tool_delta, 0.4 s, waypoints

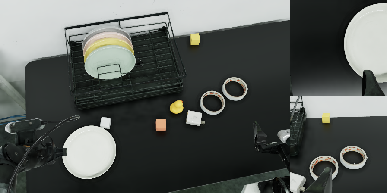R 355 698 234, -10 40 91, 99 -1 11, 100. L -267 743 167, 7 95 29, 99 -10 9, 24. Camera 934, 0 91 41, 100 0 0

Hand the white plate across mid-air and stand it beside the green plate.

L508469589468466497499
